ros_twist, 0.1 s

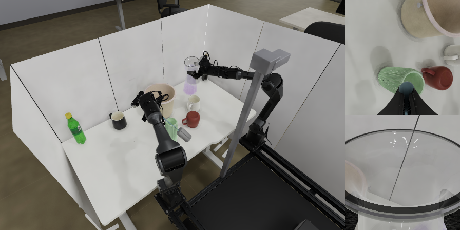R 465 -188 338, 92 25 -29, 33 -90 28, 76. L 290 189 324, 43 -37 -83, 18 -86 47, 2. Camera -351 527 1049, 57 -39 -72, -57 -82 0

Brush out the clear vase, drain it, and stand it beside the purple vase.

right_twist: {linear: {x: 0.022, y: -0.069, z: 0.026}, angular: {x: -0.10, y: -0.02, z: -0.20}}
right_gripper: {position: 0.036}
left_twist: {linear: {x: 0.007, y: 0.023, z: -0.070}, angular: {x: 0.00, y: 0.22, z: 0.11}}
left_gripper: {position: 0.000}
